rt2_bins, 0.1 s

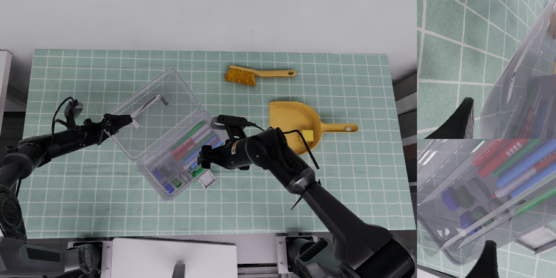R 245 -53 150, -1 36 -93, -1 -93 -36, 80. L 357 212 92, 43 -74 -51, 6 -54 84, 98. Camera 147 12 868, 21 -6 -98, -1 -100 6

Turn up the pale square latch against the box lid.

0 126 126 128 130 134 116 50 128 127 139 131 130 128 3
